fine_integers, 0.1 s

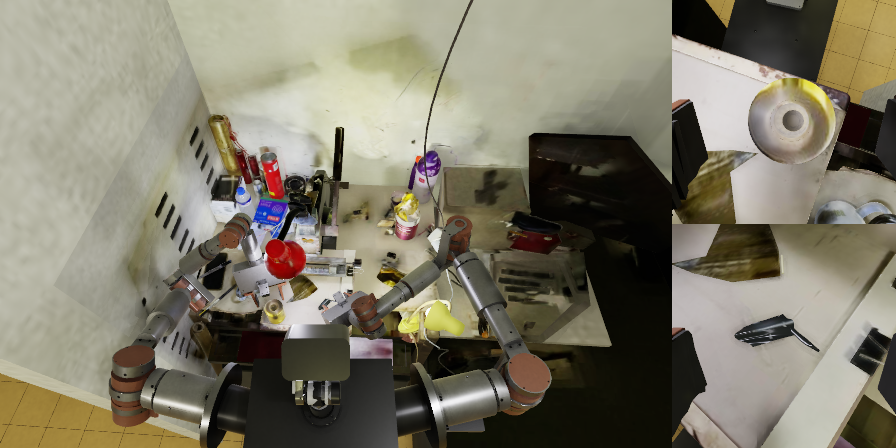R 320 -18 200, 58 37 -73, 54 -84 0, 71. L 319 192 240, -41 -17 -90, -28 96 -6, 72. Camera -181 -47 1373, 57 2 -82, 1 -100 -2
32028,-1825,19997,-26322,-7718,-10402,7146,31880,19229,23984,3653,-26706,1638,7170

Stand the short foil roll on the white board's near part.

done
